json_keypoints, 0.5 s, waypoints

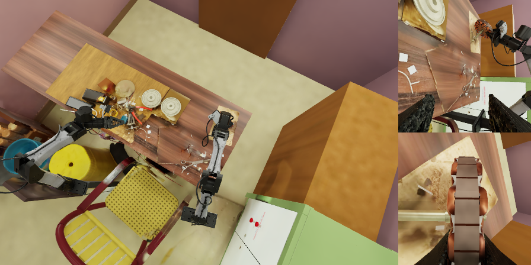R 592 -439 95, 56 -11 -82, 64 -56 52, 24. L 417 132 211, 34 -84 -41, -11 -47 88, 55. Camera 202 -363 1273, 24 5 -97, 23 -97 0
{"right": {"points": [524.9, -425.3, 193.5, 578.3, -426.2, 83.9, 606.6, -451.0, 106.7]}, "left": {"points": [375.4, 233.8, 260.4, 412.6, 114.9, 244.0, 420.8, 150.1, 178.4]}}

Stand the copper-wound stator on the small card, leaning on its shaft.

{"right": {"points": [519.6, -419.0, 179.0, 549.5, -401.3, 56.9, 608.0, -448.8, 92.8]}, "left": {"points": [375.4, 233.8, 260.6, 412.6, 114.7, 244.4, 420.8, 150.1, 178.4]}}
